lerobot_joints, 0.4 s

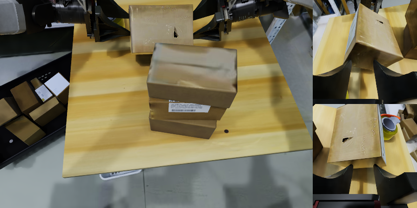R joints 8 132 107 -42 -73 -83, 473 -87 115, -3 96 -27, 96 10 28, 46. L joints -10 119 82 4 69 41, 465 76 138, 14 -97 -20, -98 -11 -17, 47. Camera 53 -16 528, 44 3 -90, 2 -100 -3
{"right_j1.pos": 8.3, "right_j2.pos": 132.3, "right_j3.pos": 106.8, "right_j4.pos": -42.0, "right_j5.pos": -72.7, "right_j6.pos": -83.1, "right_grip.pos": 53, "left_j1.pos": -10.1, "left_j2.pos": 119.2, "left_j3.pos": 82.3, "left_j4.pos": 4.1, "left_j5.pos": 68.5, "left_j6.pos": 41.1, "left_grip.pos": 54}

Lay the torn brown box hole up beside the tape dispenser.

{"right_j1.pos": 12.6, "right_j2.pos": 143.5, "right_j3.pos": 122.2, "right_j4.pos": -54.0, "right_j5.pos": -78.3, "right_j6.pos": -70.5, "right_grip.pos": 53, "left_j1.pos": -7.3, "left_j2.pos": 127.6, "left_j3.pos": 92.8, "left_j4.pos": -16.4, "left_j5.pos": 76.4, "left_j6.pos": 39.2, "left_grip.pos": 53}
